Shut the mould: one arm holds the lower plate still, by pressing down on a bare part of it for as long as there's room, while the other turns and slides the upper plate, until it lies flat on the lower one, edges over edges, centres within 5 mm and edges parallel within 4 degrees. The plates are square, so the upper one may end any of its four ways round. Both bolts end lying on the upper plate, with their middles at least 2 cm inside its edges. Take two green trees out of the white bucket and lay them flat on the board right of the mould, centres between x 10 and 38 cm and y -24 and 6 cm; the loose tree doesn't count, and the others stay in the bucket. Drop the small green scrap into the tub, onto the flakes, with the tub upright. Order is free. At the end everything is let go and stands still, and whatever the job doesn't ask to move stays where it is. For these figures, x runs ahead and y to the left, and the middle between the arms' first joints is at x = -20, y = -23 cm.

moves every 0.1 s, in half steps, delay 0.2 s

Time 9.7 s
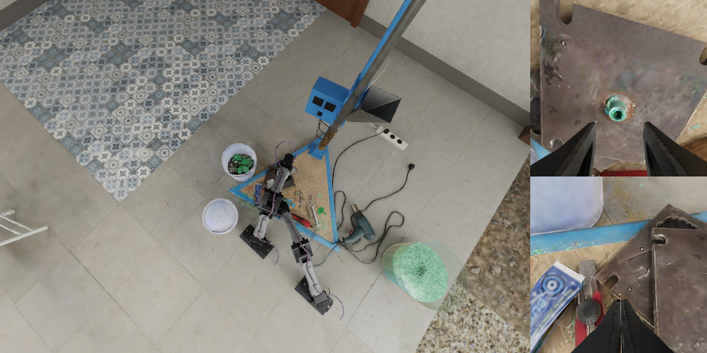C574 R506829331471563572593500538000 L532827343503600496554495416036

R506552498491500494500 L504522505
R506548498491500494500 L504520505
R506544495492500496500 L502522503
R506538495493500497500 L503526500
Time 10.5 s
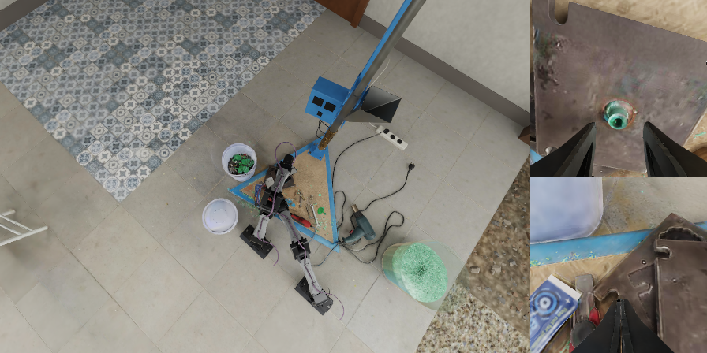C574 R505832334471563572592499538000 L532830343503600498554496416036

R505530496 L502520499
R506526498 L502520499
R504526499 L500518497
R504526499 L500516497
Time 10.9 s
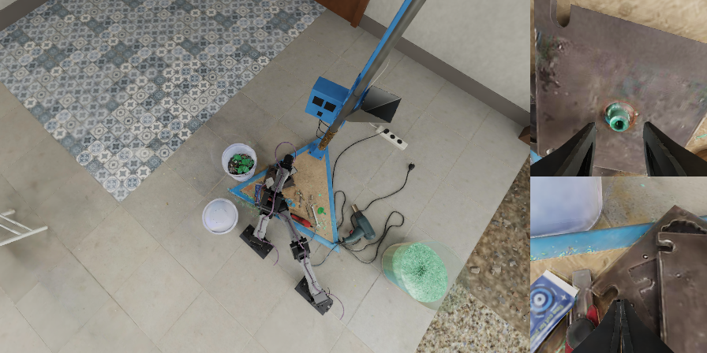C574 R505834334471563572592499538000 L532830344503600498554496416036

R504524499 L500508497
R504520499
R503514498
R505514496
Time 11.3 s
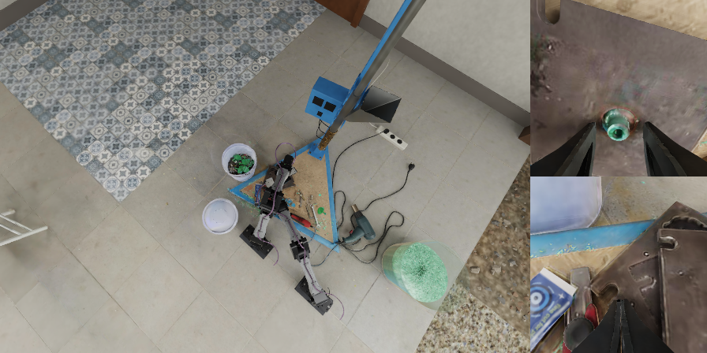C574 R505835334471563572592499538000 L532832343503600497554496416036

R505514496
R506514495
R505514494
R505514494
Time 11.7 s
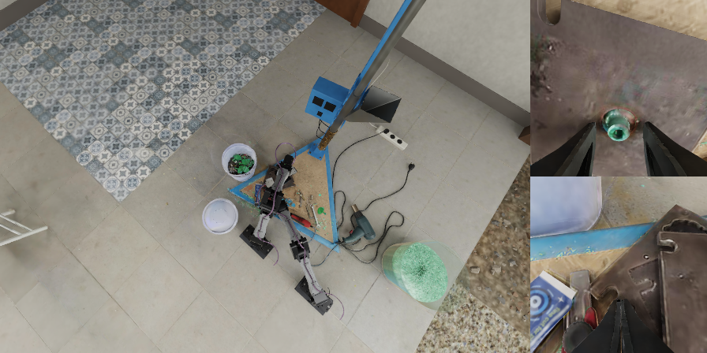C574 R505835334471562573592499538000 L532832343503600497554496416036

R505514494
R505514494
R505514494
R505514494
R505514494
R505514494 L500498500500500500464
R504514495 L500498500500500500464
R503514493 L502484503504500499485
R503514493 L503470508506500498485
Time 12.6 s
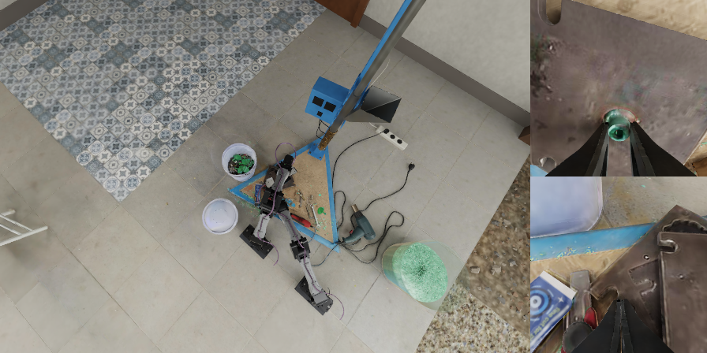C574 R505835334470562572592500538000 L532832343503600497554496416016

R503514493 L503472508506500498485
R503514493 L503472508506500498490
R503512493 L503472508506500498490
R503512493 L503472508506500498490
R503512493 L503472508506498498490
R502510496 L503472508506498498490
R502510496 L503472508506498498490
R502510496 L503472508506498498490
R502510496 L503474508506498498490
R502510496 L503474508506498498490
R502510496 L502474506506500498490
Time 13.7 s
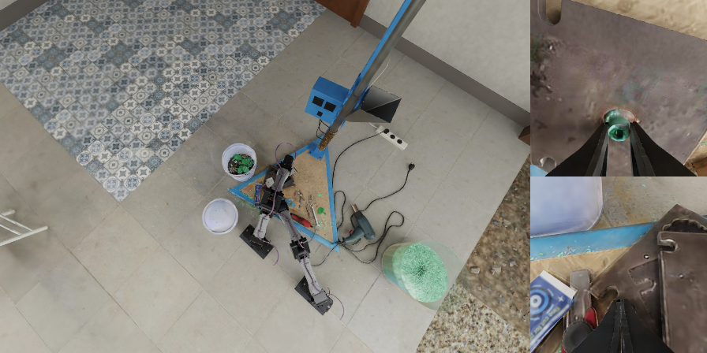C574 R505835334470562572592500538000 L532832343503600497554496416016

R502508496 L503474508506500498490
R502510496 L497484510502486499490
R502508496 L492494513499472498490
R500508497 L491494521500460500490
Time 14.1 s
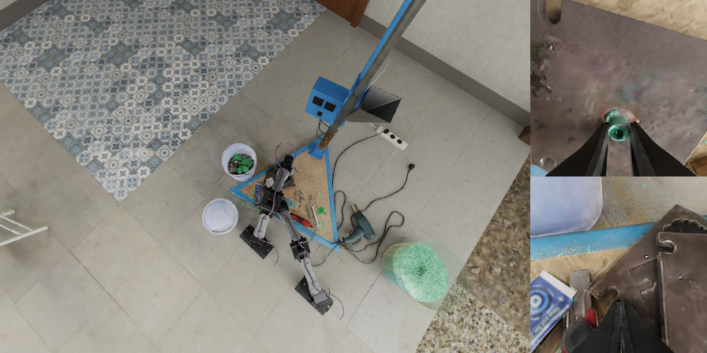C574 R505835334470562572592500538000 L532832343502600496556495417016

R502508496 L491494529502452499490
R502508496 L490496537505448496490
R500508497 L488504541505446496490
R500508497 L488510538503446498490
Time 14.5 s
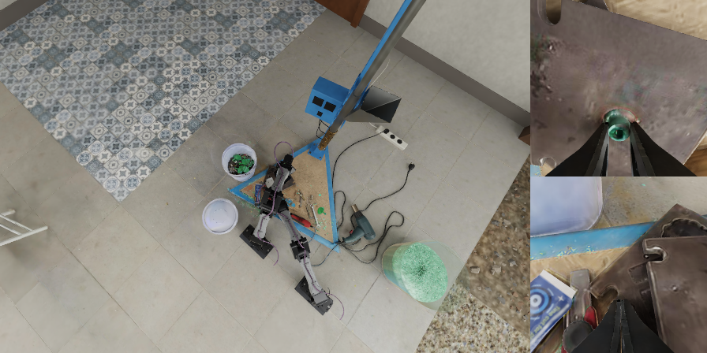C574 R505835334470562572592500538000 L531830343502600494569494428016

R500508497 L490514537503446498490
R500508497 L491520536503448498490
R500508497 L490524534502448499490
R500508497 L489526535500448497490
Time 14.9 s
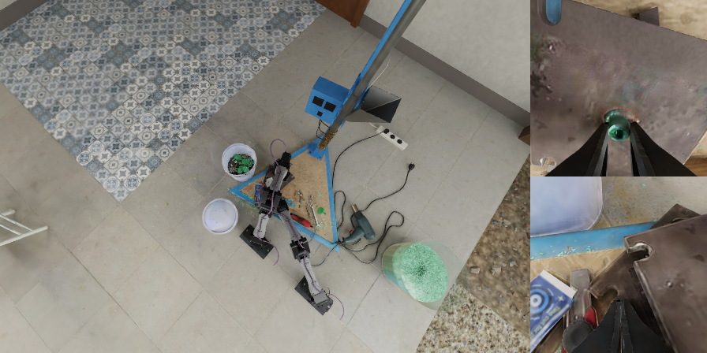C574 R505835334470562572592500538000 L528828346504600497585495448016

R500508497 L487524537502446499490
R502478496 L488522538502450499490
R502448496 L490520534502452499490
R503434493 L493520532503460498490
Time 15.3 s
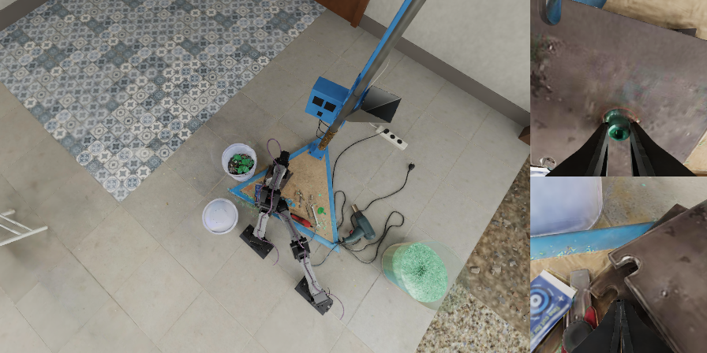C574 R505835334470562572592500538000 L525829348505600498596495471016

R501414494 L497520527502474499490
R499392498 L498522524502486499490
R499384498510500503500 L496522518502494499490
R494362509520500508500 L494522512
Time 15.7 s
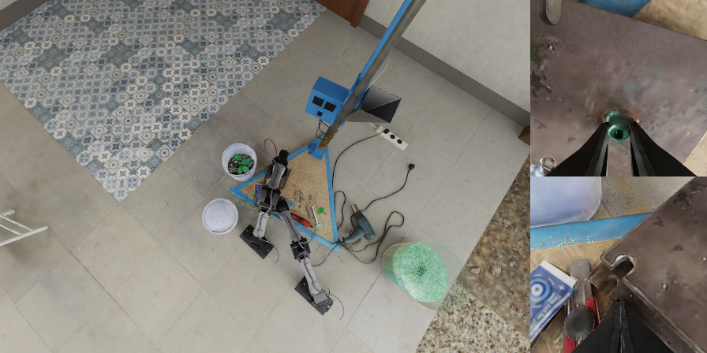C574 R506836331472569567592500538000 L523828350505600499599495488016

R508362514524502510500 L489522505
R516360523530504511500 L487522499
R509360536535504514500 L488518501
R498360548538504515500 L493506510506498498490
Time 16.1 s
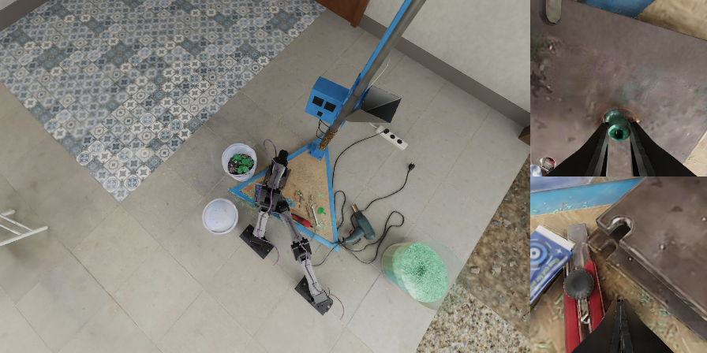C574 R510838324476577559593500538000 L522831349504600497599495490016

R484360553541502515500 L498496518509500496490
R479360552541500515500 L498496518508500497490
R478358551541500515500 L498496518508500497490
R476358552541500515500 L498496518508500497490
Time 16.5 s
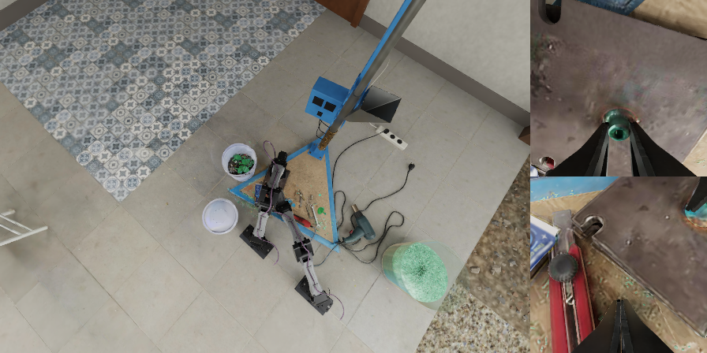C574 R513838324477577559593500537000 L522832348504600496599496491016

R478360551541500515500 L497494517508500497490
R479366550539500513500 L499496513506500498490
R498382541537504513500 L498494501
R520418528527506510500 L497494492
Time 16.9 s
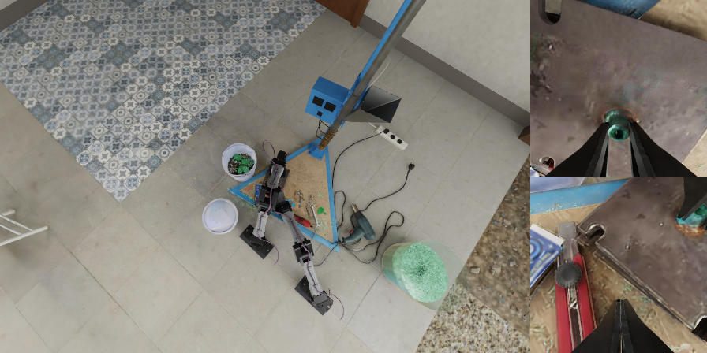C574 R512833325476575562593500537000 L521832349505600498600495491016

R541462512516508505500 L497494490
R556494509510510503500 L498494494
R562506507507512503500 L500492500
R559502507510512503500 L501492504
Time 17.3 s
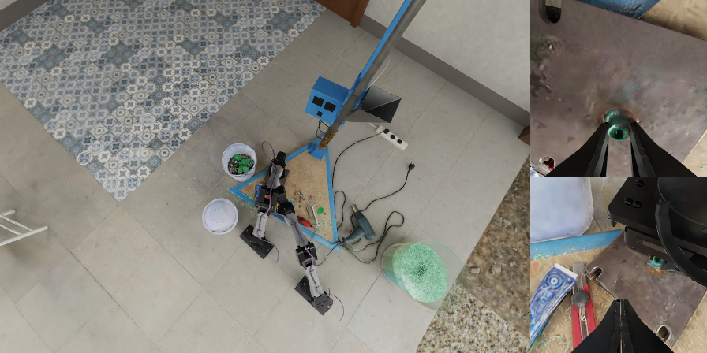C574 R515819328475567570594499534000 L520832348505600499600495492016

R554488506511510505500 L501492504
R550478508514510505500 L501492504
R550474511514510505500 L501492502
R551478510514510505500 L501492502
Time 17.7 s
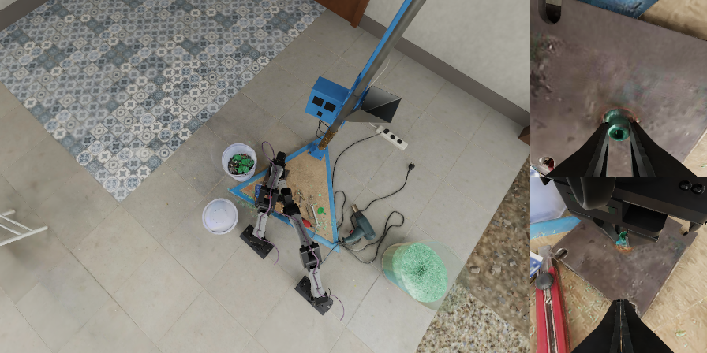C574 R527822325480568570596499528000 L520832348505600499600495491016

R552484507512510503500 L501494502502500499519
R554490506511512505500 L501496502502500499519
R552490504510510503500 L500492500500500500518
R554488506510510503500 L497520490490500503500
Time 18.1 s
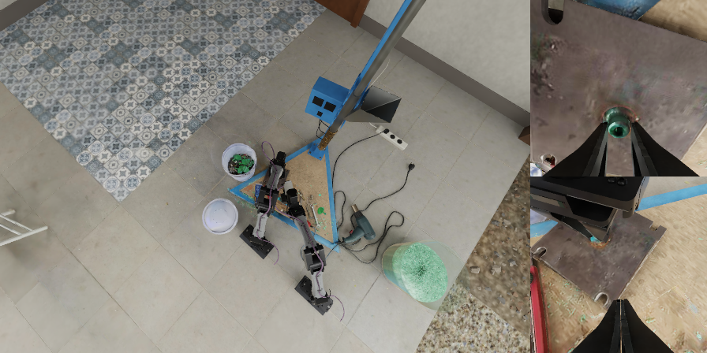C574 R536821325483567573597499523000 L521826350507600505599494491033

R555486505510512503500 L492552471477500506500
R555486505511512505500 L490556463471500508500
R554488503510510503500 L490558465473500507500
R554490503510510503500 L491560470475500506500
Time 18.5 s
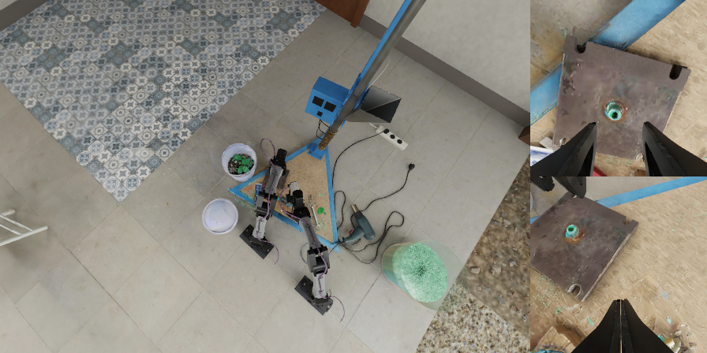C574 R545820323488566574598498518000 L522818352508599510599493490035

R554492503510510503500 L492570469475500506500
R556492502510510503500 L492572469476500508500
R556492502510510503500 L493572473477500506500
R554490503510510503500 L493570473477500506500
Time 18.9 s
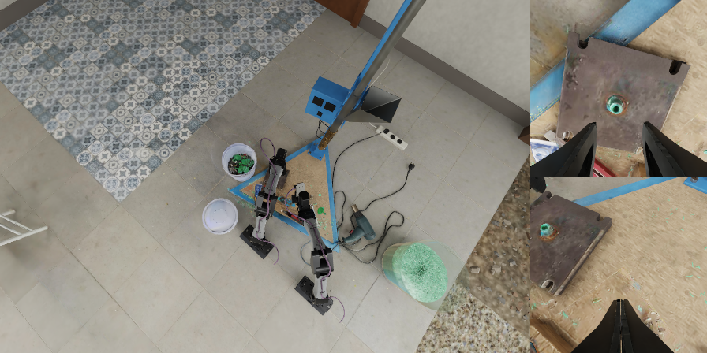C574 R553820322491566575599498513000 L521816352508599510599493490035

R554490503510510503500 L494570475479500505500
R553490501510510503500 L495568476479500505500
R534492503510506503500 L495562479482500506500
R531494505510506503500 L494546482486500505500
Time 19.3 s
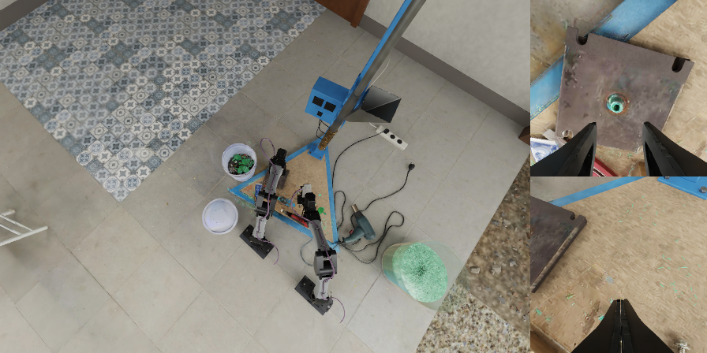C574 R563819321496565576600498507000 L521818351507599507599493491035

R526494506508504501500 L498524487492500503500
R528494504507504503500 L499506496
R524494505507504503500
R521494505507504503500
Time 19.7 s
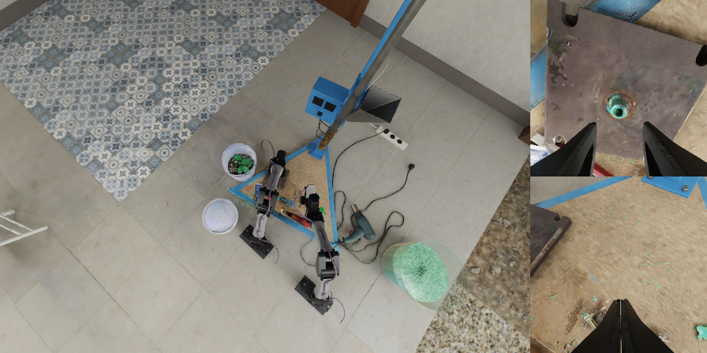C574 R568819320498564577600498504000 L520826349505600500599495491035

R515496504507502503500
R514498505507502503500
R516498505507502503500
R519496506507502503500
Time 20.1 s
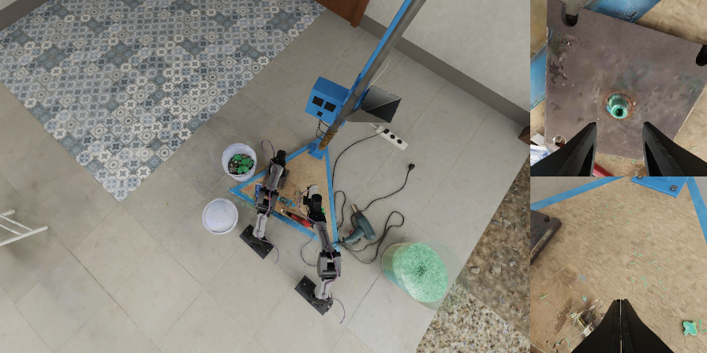C574 R572818319500564577600498501000 L520826349505600500599495491035

R516496505507502503500
R509496506507500503500
R503496508507500503500
R500498507507500503500
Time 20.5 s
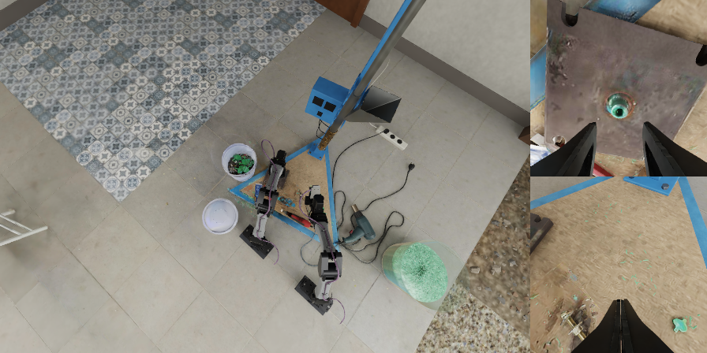C574 R575818319502564577600498499000 L520826349505600500599495491035

R500498507507500503500
R497498507507498503500
R499498508507498503500
R497498507506498501500
R499498506
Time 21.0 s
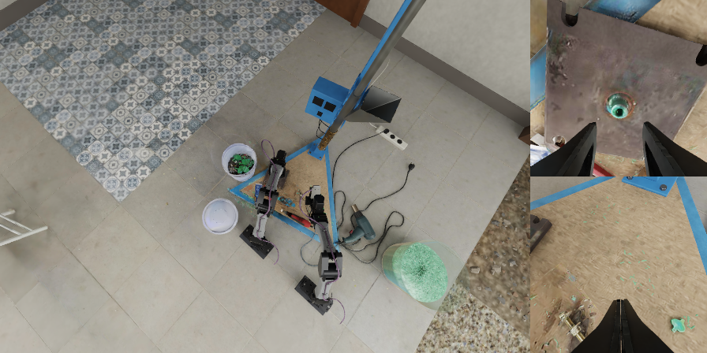C574 R575818319502563578600499499000 L520826349505600500599495491035

hold
R500504500
R500506500
R499506498
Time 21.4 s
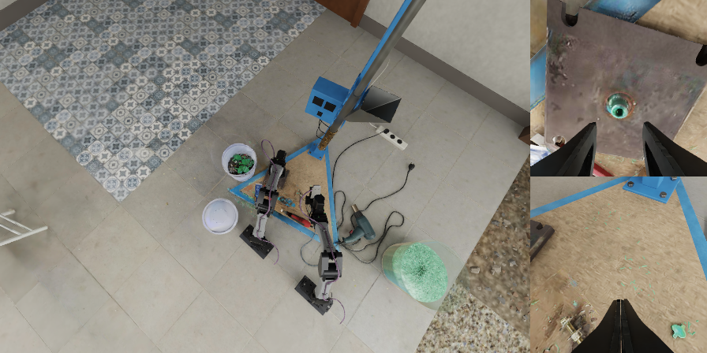C574 R575817320501561579600499500000 L520826349505600500599495491035

R499506498
R499506498
R499506498
R499506498
R499506498
R499506498
R499506498
R499506498
R500506497
R499506498
R499506498
R500504500
R502504499
R502504499 L500476500500500500508
R500504500 L498454501500500500508
R500504500 L493426500502500499505
R500504500 L486408498
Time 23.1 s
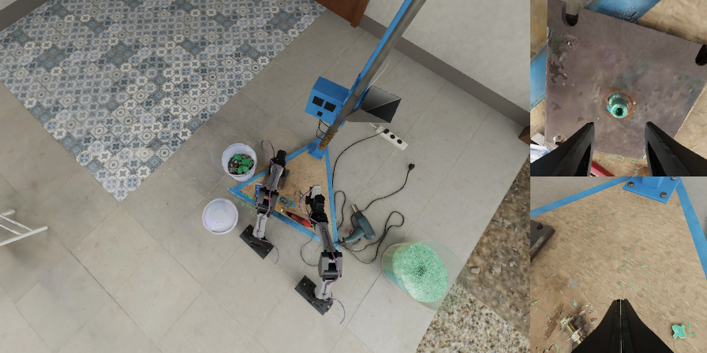C574 R575817320501561579600499500000 L520825349505600500599495491041

R500504500 L479402491
R509504499492508503535 L471390491
R518506494485516503535 L467384489
R525502494480522507523 L468386486
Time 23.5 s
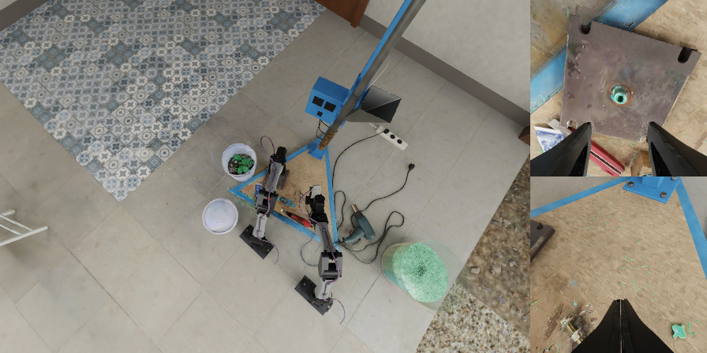C574 R575817320501562579600499500006 L520815351505600500599495491043

R532500497479528508500 L458392483498498501500
R535506494476530508500 L447402481498496501500
R539520489471532508500 L440414482498494501500
R542530482467534509500 L427432484500492503500
